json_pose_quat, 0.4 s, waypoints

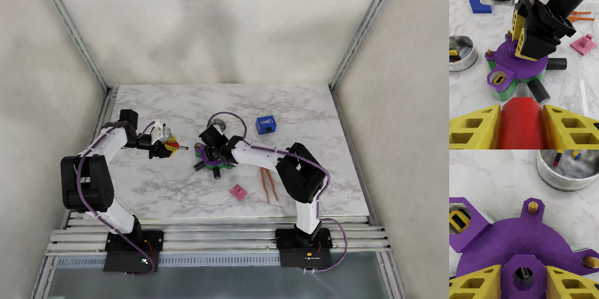R 338 19 70, 52 20 -83, 35 -94 -1, 32. L 312 168 149, 12 -87 -48, -99 -14 1, 30. Camera -171 -4 943, 51 -2 -86, -1 -100 1
{"right": {"position": [0.338, 0.019, 0.070], "rotation": [0.054, -0.942, -0.167, -0.286], "gripper": 0.032}, "left": {"position": [0.312, 0.168, 0.149], "rotation": [0.339, 0.651, -0.561, 0.383], "gripper": 0.030}}

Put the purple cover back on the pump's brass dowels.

{"right": {"position": [0.340, 0.007, 0.070], "rotation": [-0.002, -0.960, -0.005, -0.281], "gripper": 0.000}, "left": {"position": [0.312, 0.168, 0.150], "rotation": [0.338, 0.653, -0.560, 0.381], "gripper": 0.000}}
